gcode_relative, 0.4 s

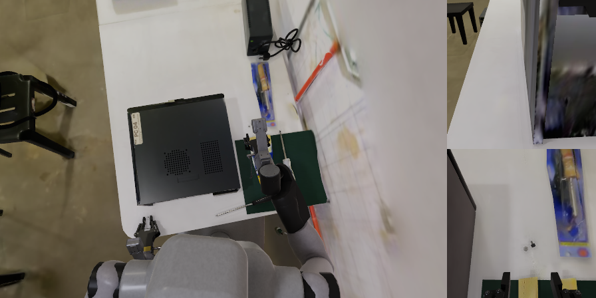R 439 -118 98, 68 13 -72, 18 -98 0, 42. L 118 266 14, 85 18 -49, 21 -98 0, 20. Camera 167 -18 1154, 20 1 -98, 5 -100 0

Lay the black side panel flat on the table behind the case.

T1 G91 G1 X0.0 Y0.0 Z0.0 A0.0 B0.0 C0.0 S43.0
T2 G91 G1 X7.3 Y11.1 Z20.5 A-6.1 B-0.4 C-7.2 S19.5
